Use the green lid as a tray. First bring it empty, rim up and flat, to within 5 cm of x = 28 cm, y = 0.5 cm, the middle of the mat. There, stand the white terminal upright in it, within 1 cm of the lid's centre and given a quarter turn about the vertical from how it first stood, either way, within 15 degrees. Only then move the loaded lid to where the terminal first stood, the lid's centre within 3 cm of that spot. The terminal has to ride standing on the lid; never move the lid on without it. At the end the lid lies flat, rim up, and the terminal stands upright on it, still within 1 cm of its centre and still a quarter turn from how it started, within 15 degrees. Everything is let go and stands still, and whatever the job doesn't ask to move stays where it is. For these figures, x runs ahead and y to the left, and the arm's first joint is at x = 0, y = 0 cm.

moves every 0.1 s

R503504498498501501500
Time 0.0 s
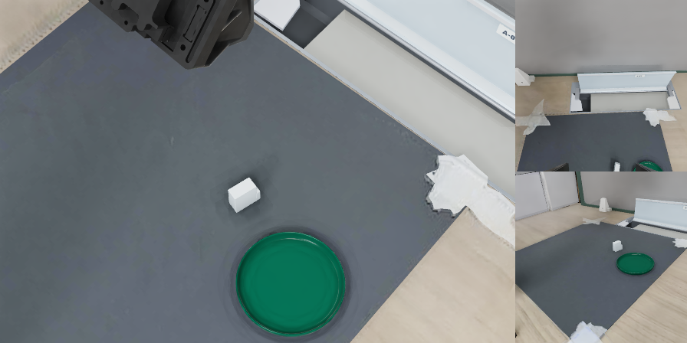C563 R491608335553566553572498431074

R511515492493502504500
R522532482486503509500
R532552468478505515500
R535567456473506520500
R532572447473505524500
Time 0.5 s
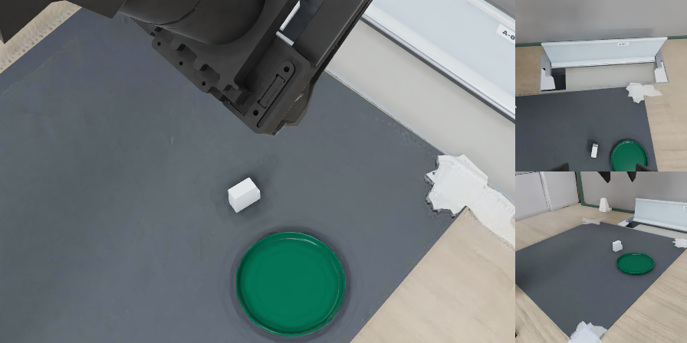C563 R501623324544584532567493426074

R527571440474503527500
R521567437478502529500
R513560440482500529500
R505552447487499527500
R500540458492499522500
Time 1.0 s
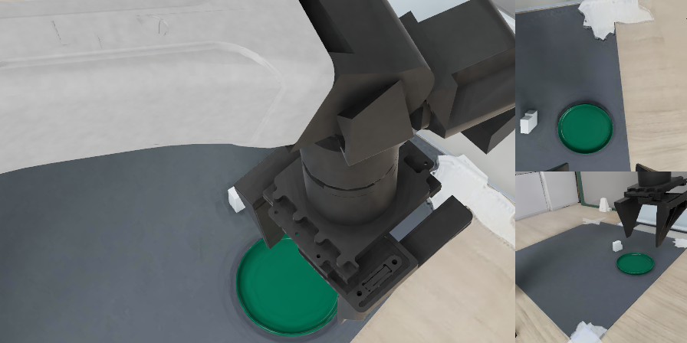C563 R509648299509600502564495424074

R498527473496498516500
R497515487499498509500
R498507496500498505500
R497505499500499504500
R497506500500500504500
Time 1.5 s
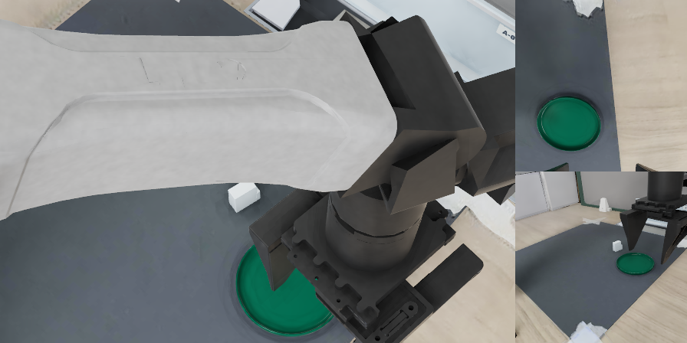C563 R510651294502600499566498425074

R495507499500500504500
R495507499500500504500
R495506499500500504500
R496505499500500503500
R498503499
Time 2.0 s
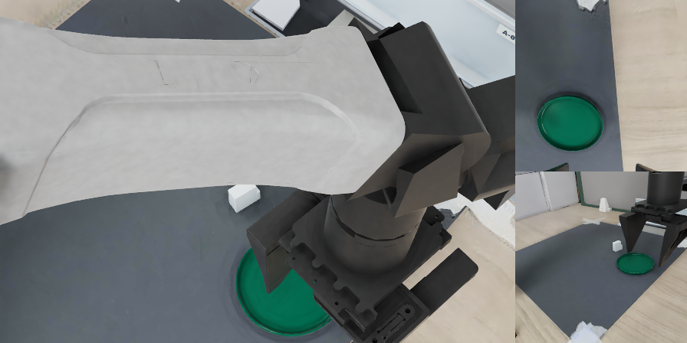C563 R509653294499600498566500425074

hold
hold
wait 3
R504509504500500500460
R508515507500500500460
R510519509500500500468
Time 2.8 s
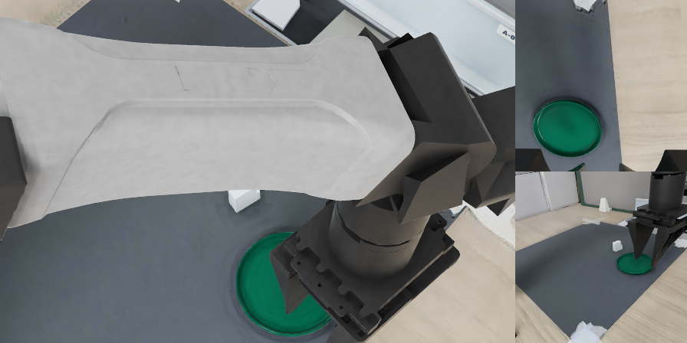C563 R510656294497600498566500425028

R510516510501500500490
R511511510501501499507
R510504509
R510503508501501497500
R508504508501501497500
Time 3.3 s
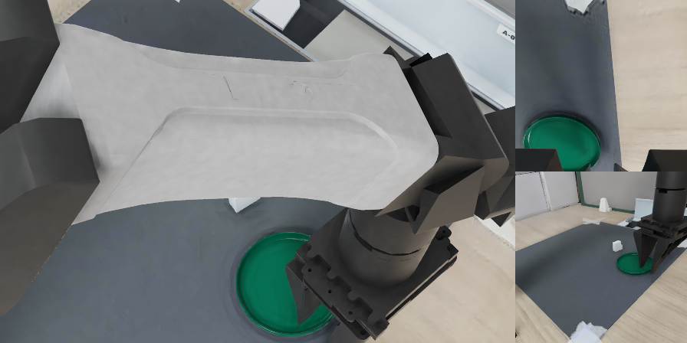C563 R511661295495600498566502425026

R508506508501501497500
R507508508
R505508508
R504507507
R502504507
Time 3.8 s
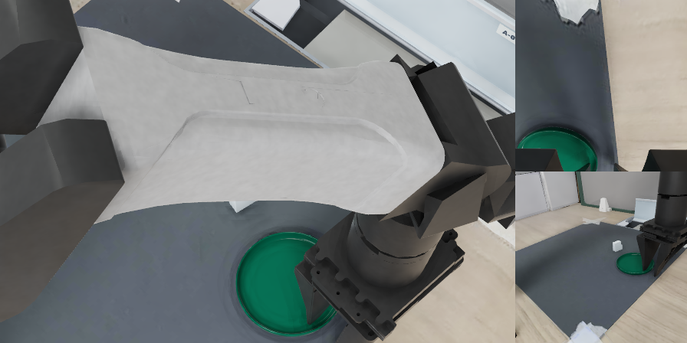C563 R513663296497600499566501425026

R501503506
R501502506
R501502506
R501502506
R501502506
R500501506
R500501504
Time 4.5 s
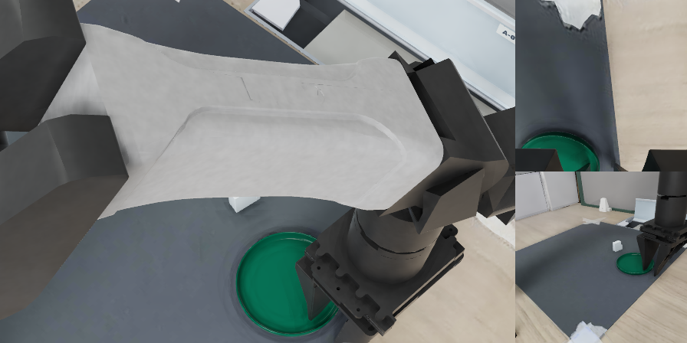C563 R513664297497600499565501424026

R500500502
hold
hold
hold
R500500500500499500474
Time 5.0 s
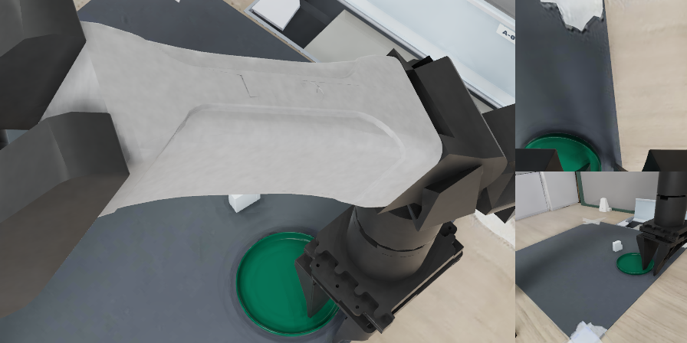C563 R513664298497600499565501424019

R500500500500499500474
R500500500500499499488
R501500499500500499495
R501500499500500499495
R500500499500500500495
R500495499
R499491500
R497480501
R495469502
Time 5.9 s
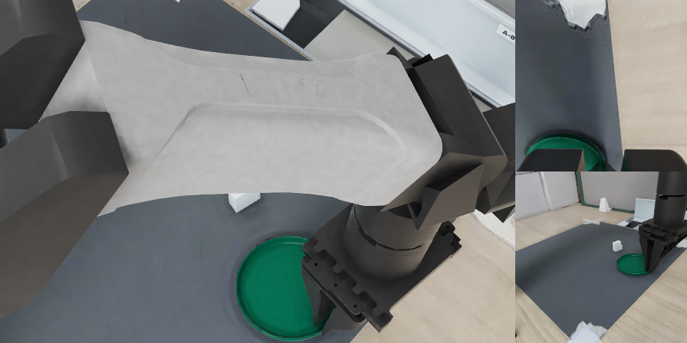C563 R512663297495600498565502424006

R485460511
R477453520501500495495
R470458525501500494496
R462470523501501496496
R461485515499503500496
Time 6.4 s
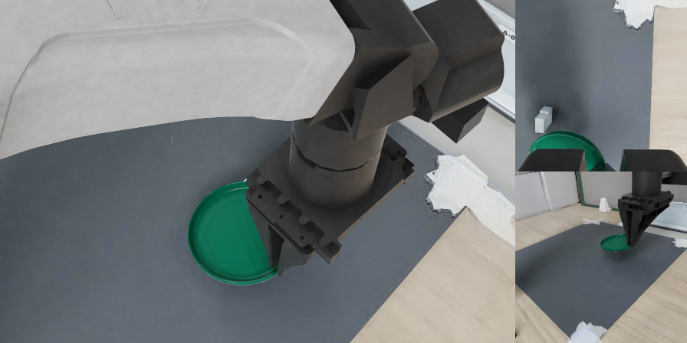C563 R502651306499600500568500427005

R458493513499504502496
R458495515499504501496
R462494515500504499496
R467501516500504498496
R470507513500505498496
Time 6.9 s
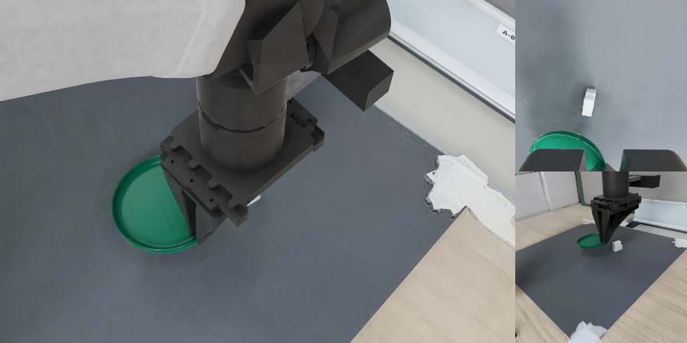C563 R488652312498600499568500427005

R471510510499504500496
R478506505499504500496
R487506502500504499496
R493507500501504498496
R493507498
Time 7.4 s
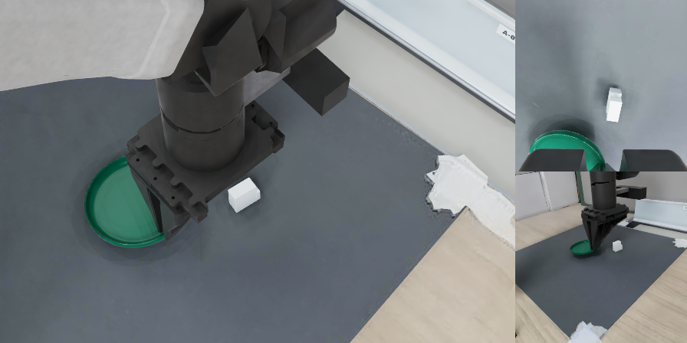C563 R481658316498600499567500425005

R493506498
R494504498
R495504498
R495505497
R495506497
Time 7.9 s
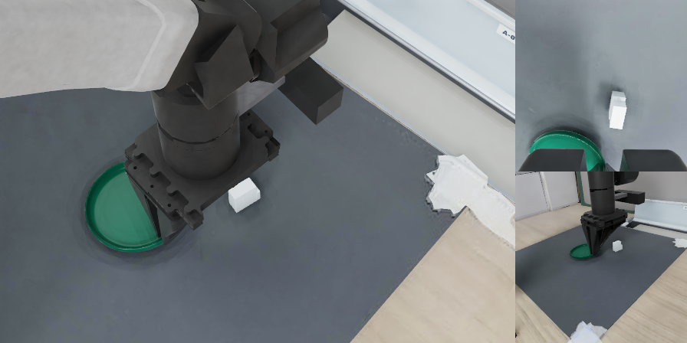C563 R481662316499600500566500425005

R495507496
R494505496
R494504496
R494503496
R494502496
R494502496
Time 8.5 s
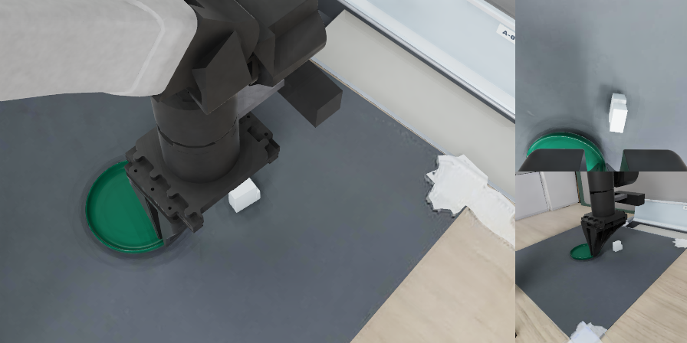C563 R481663316500600500566500425005

R494502496
R495502496
R496501497
R498500498
R499500498
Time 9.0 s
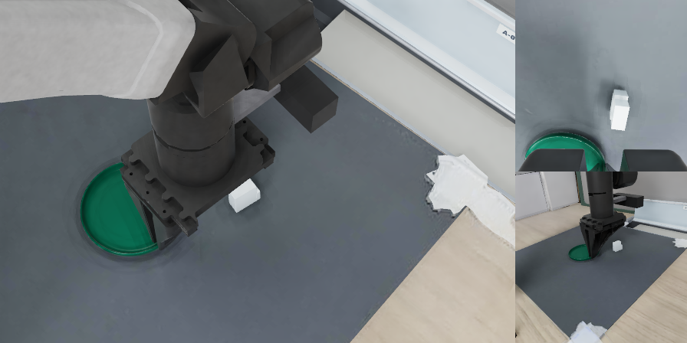C563 R480663315499600499565500424005

hold
R499499499499499501514
R499498499499499501514
R503488503503499496512
R508478506507500492500
R516467509505504494514
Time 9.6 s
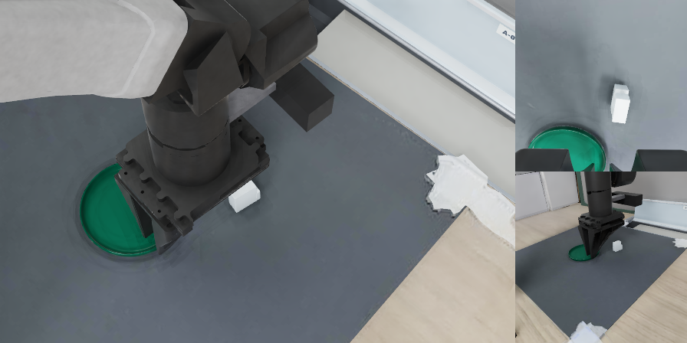C563 R479662315499600499565500424016

R524459512503508497513
R532470517502509498517
R537484520503509497511
R529496513501508499506
R524498509500507500500
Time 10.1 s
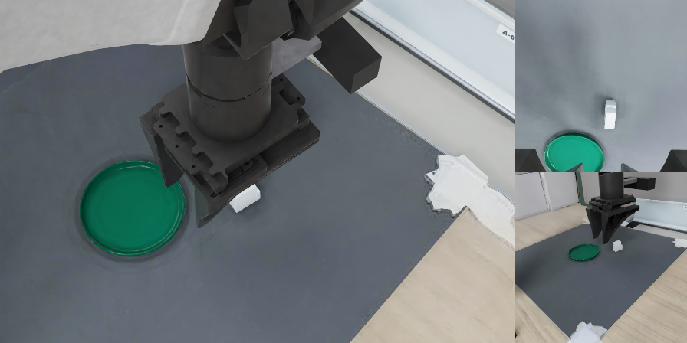C563 R486654320498600499560500420041

R522496509501505499500
R522494508501505498500
R521494508502504497500
R520494507501504498500
R520495506501504498500
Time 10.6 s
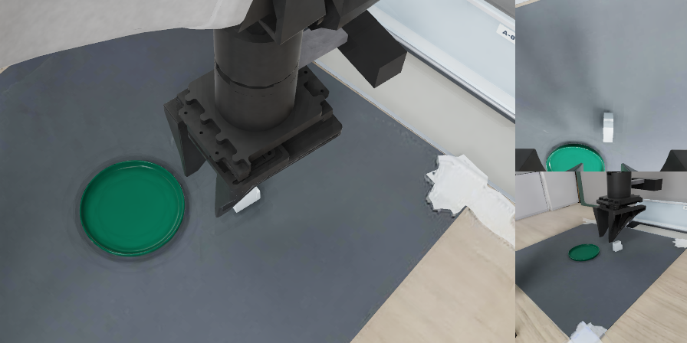C563 R489654323497600498558500418041

R520496506502505498500
R517495505502504497500
R514494503502503497500
R512494503502503498500
R512494503502502498500
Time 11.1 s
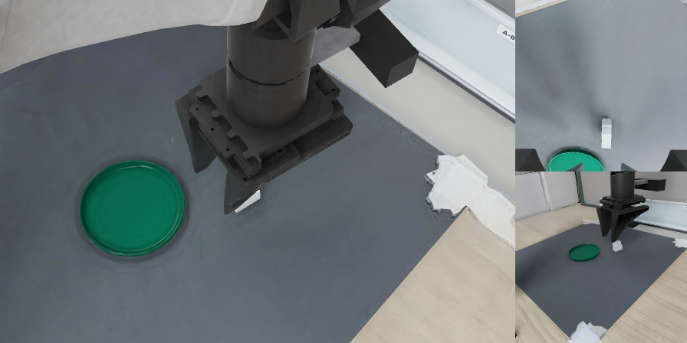C563 R491655323496600497556500417041

R512494503502502497500
R512495503502502497500
R509496502501502498500
R506498501
R502499500
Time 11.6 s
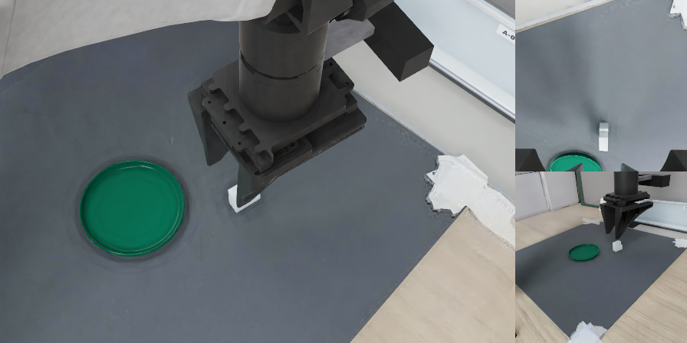C563 R494653324498600499555500416041

hold
hold
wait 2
R505507502
R508512504500501500500
R510515504
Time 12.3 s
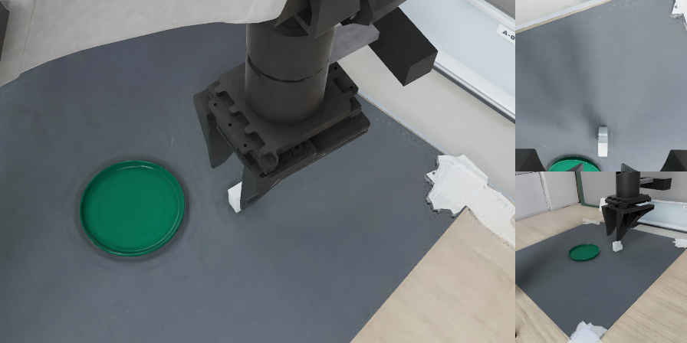C563 R495655324497600498554500416041

R508511503
R506508503
R505507503
R504509503
R502511501
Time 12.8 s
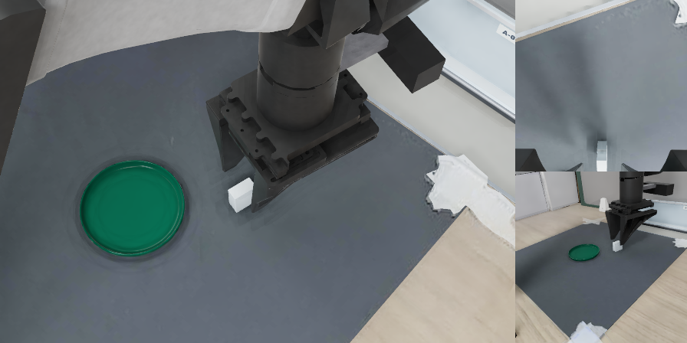C563 R497659325498600499554500416041

R500512500
R499513499
R497512497
R495510496
R494509495
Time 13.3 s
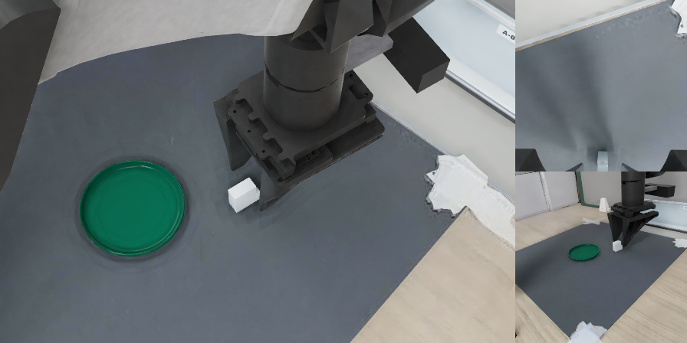C563 R498660327499600500554500416041

R494508495
R494508495
R494508495
R494506496
R497503498
R499501499
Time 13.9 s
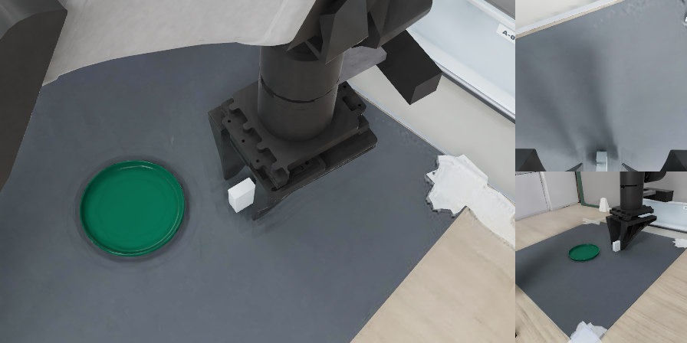C563 R497662325498600498553500415041

hold
hold
R500500500500500500460
R500500500500500500460
R500500500500500500474
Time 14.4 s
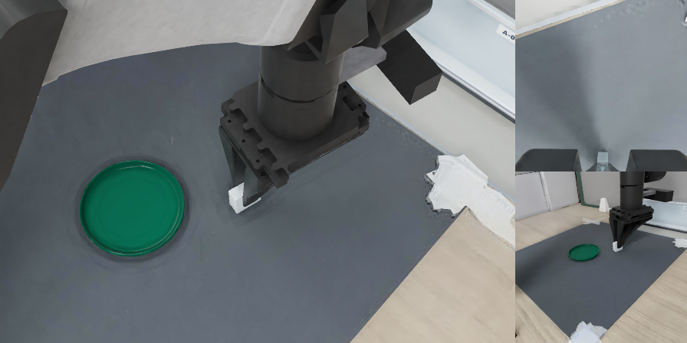C563 R497662325498600499553500415009

R500500500500500500491
R500500500500500500491
R500500500500500500491
R499493500500492500492
R498486500500484500491
R493478499500476500492
R491471501502473498492
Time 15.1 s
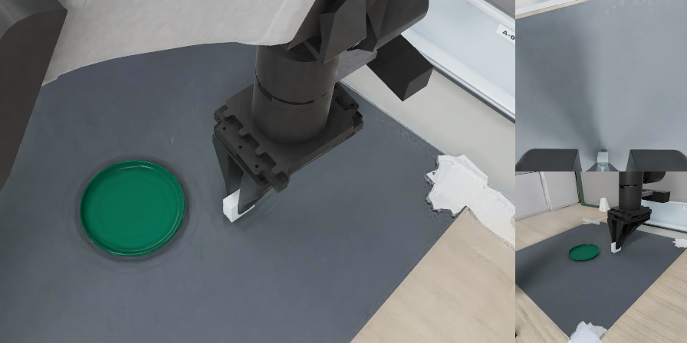C563 R495661323495600496563500422009

R488468504504470496492
R484466504504469496492
R479471501503469497492
R478478499502469498492
R478483498502469499492
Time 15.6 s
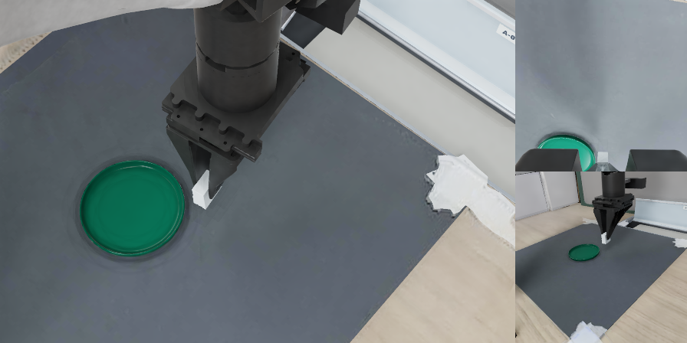C563 R488654323497600498586501449009

R479485498502470499492
R480486499502470498492
R480487499502470498492
R482489500502469498492
R485491501503469498492
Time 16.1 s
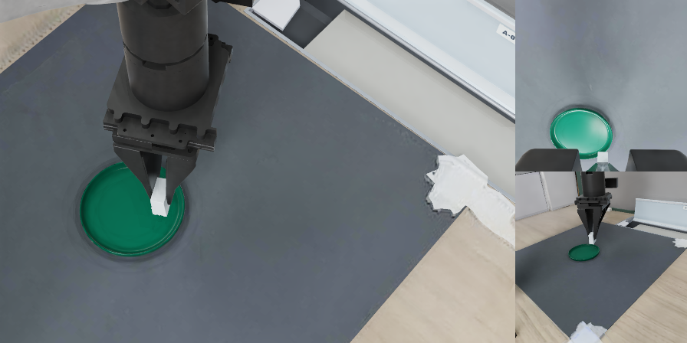C563 R480653321496600496598503483009

R488493502503470498492
R490493502503471498492
R494493503503478498492
R495493504504477498492
R495495504504475497492
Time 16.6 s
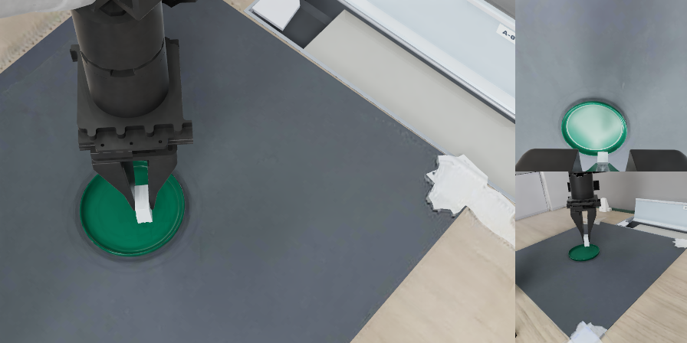C563 R476654320497600496599504512009

R494495504503471498492
R495495504503470498492
R499496505503470498492
R500496505503469498492
R500494506503477498492
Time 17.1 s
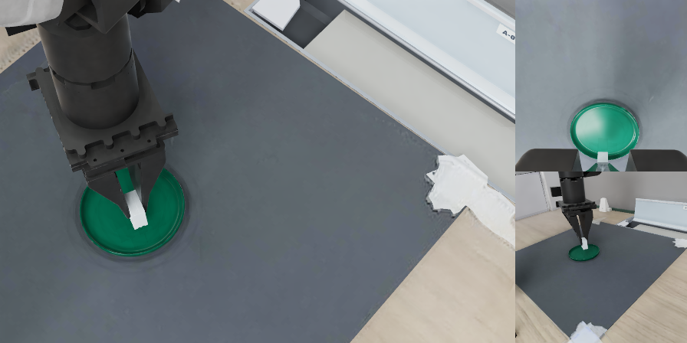C563 R474655319497600495590505543009

R500493505503485498492
R501492506504491498492
R500492505504494498492
R500492505503496498492
R499491505503497498492
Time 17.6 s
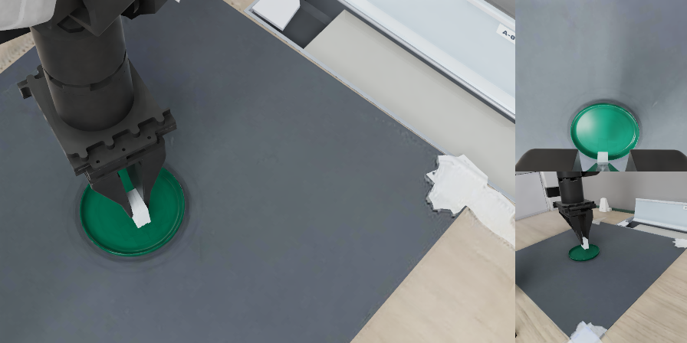C563 R475655319497600496586504551009

R499493504503497498492
R499495503
R499498501
hold
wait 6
R499507504
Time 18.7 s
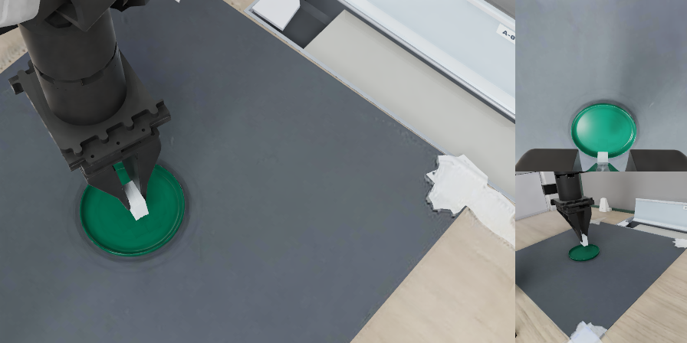C563 R474654321499600499585501553009

R498512506
R496515506
R495516503497502502492
R495516501496503502492
R496513499497503502492
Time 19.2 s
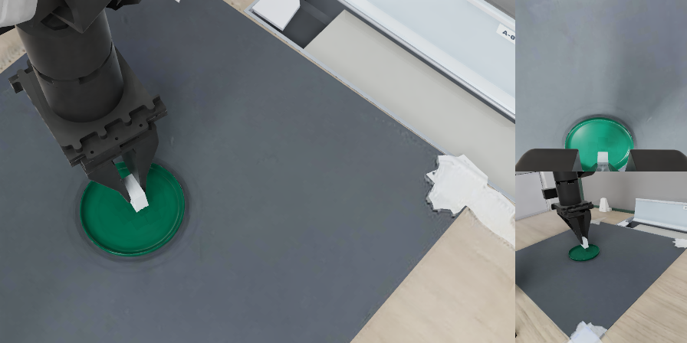C563 R473657324500600501584499555009

R497512498497503502492
R498512498497502502492
R498514499497502502492
R497515498497502502492
R497513498497502502492
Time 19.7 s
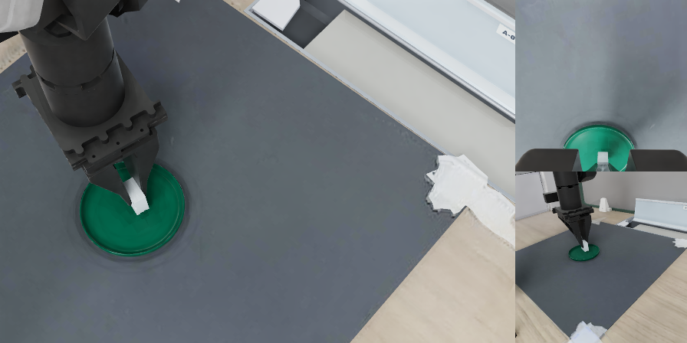C563 R473660324500600501584499555009

R497510497497502502492
R498507498498502501492
R498506498498502501492
R498506497498502501492
R499505497498502501492
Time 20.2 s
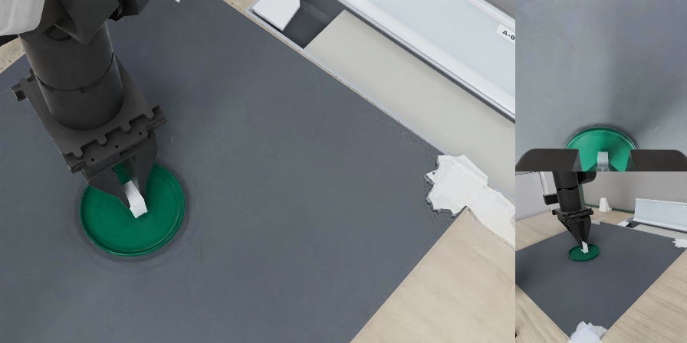C563 R473661324500600500584500554009

R499505498498502501492
R500504498
hold
hold
hold
R500501499499500501534
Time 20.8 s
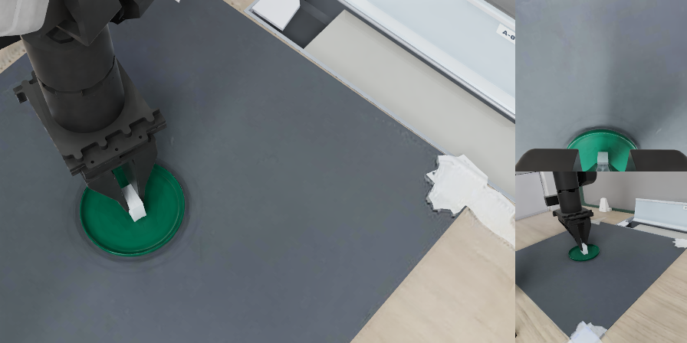C563 R473662324499600499585501553011

R500501499499500501534
R500501500499500500529
R501497501501500500507
R501496501
R501496501
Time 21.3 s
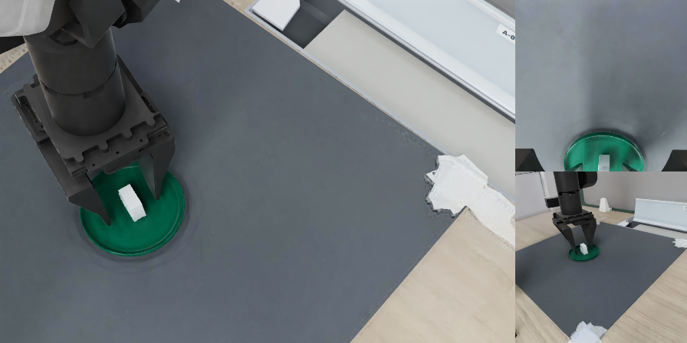C563 R472663323499600497585503553043

R501497502
R501497502
R501485502
R501473502
R507467508503500498500
R515467515505500496500
R523479519505500496490
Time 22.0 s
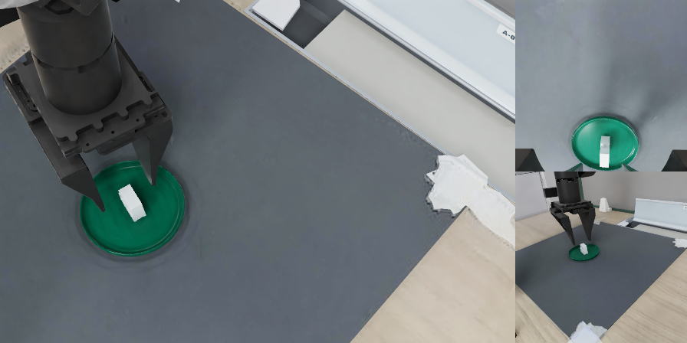C563 R473655324498600496585504553038

R529490519504500498490
R527505516502499499493
R521516511500499500494
R515517509
R512515507
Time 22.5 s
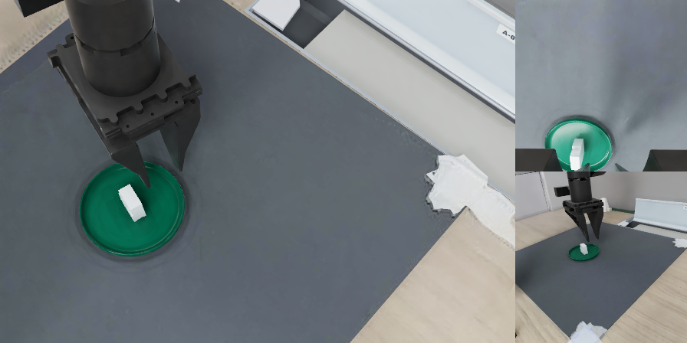C563 R480657328498600497585503552025

R509513506
R507512504
R504513501
R502515498
R501517496
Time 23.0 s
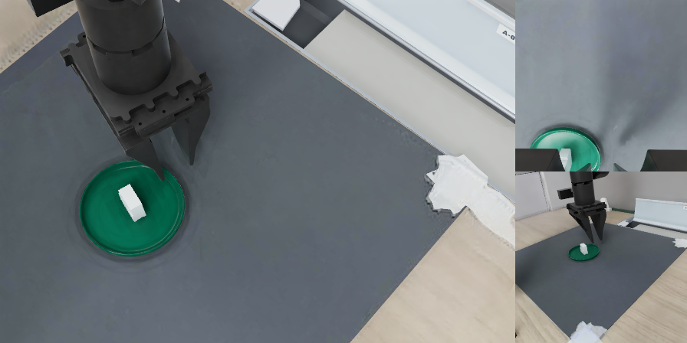C563 R482660331501600500585499552024

R499518495497499502500
R499516495497499502500
R500512495
R500509496
R500509496
R500509496
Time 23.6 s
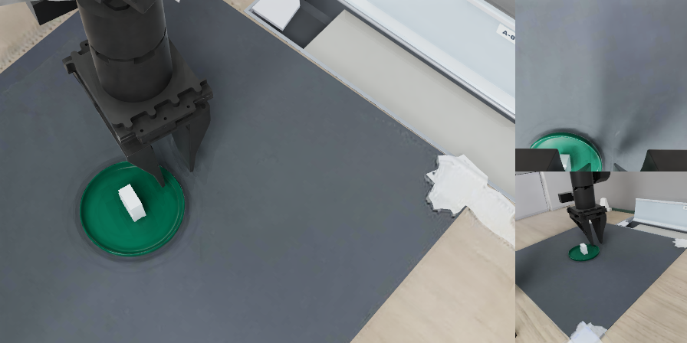C563 R481662330500600499585500553024

R500509496
R500507496
R500504498
hold
hold
